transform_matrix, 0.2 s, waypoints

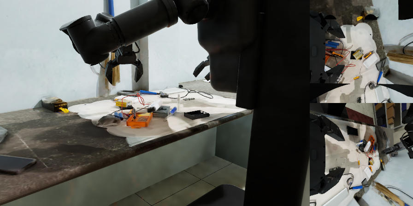R 302 -196 128, 22 68 -70, 95 -31 0, 108. L 420 181 132, 35 -13 -93, -33 -94 0, 108. Camera -558 824 351, 74 -63 -25, -65 -76 0
right matrix: 0.213 0.951 0.223 0.302 0.667 -0.309 0.678 -0.196 0.714 0.004 -0.700 0.128; gripper: 0.108
left matrix: 0.875 -0.329 0.355 0.420 -0.304 -0.944 -0.127 0.181 0.377 0.003 -0.926 0.132; gripper: 0.108

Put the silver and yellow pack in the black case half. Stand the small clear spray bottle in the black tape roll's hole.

right matrix: 0.196 0.959 0.206 0.300 0.673 -0.285 0.683 -0.191 0.713 0.005 -0.701 0.128
left matrix: 0.873 -0.329 0.360 0.420 -0.306 -0.944 -0.119 0.183 0.380 -0.006 -0.925 0.132
